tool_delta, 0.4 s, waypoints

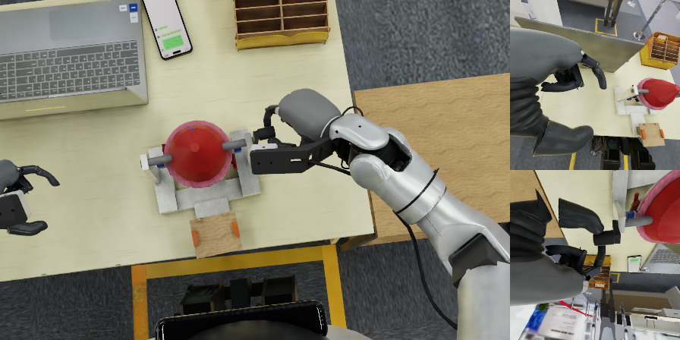R 27 1024 276, -54 84 -5, -21 -8 97, 18, tips 66 98 110, 65 120 142, 46 91 76, 21 106 83, 1 113 79. L -344 967 145, 70 68 -22, -16 -15 -97, 61, tips 63 -87 117, 60 -153 127, 32 -104 59, 13 -114 66, -8 -116 61. Camera 1233, 0 98 20, 100 0 0

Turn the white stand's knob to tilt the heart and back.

R500503500500500500482t500500500i500500500m500500500 L500500500500500500503t500500500i500500500
